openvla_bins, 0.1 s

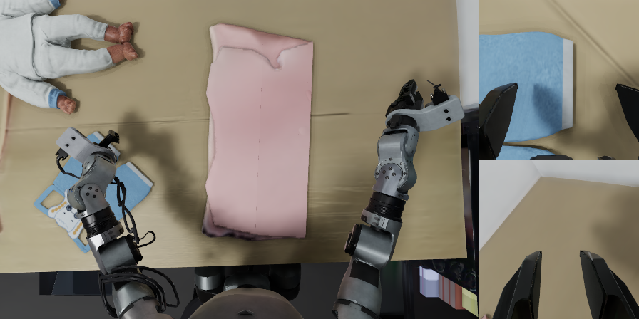R 378 -151 559, 49 -76 42, 60 64 47, 29. L -362 -36 676, -41 -38 83, 68 -74 0, 82. Camera 713, -2 -1 -100

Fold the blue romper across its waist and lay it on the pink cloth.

128 128 128 128 128 128 94 129 126 131 130 128 128 129
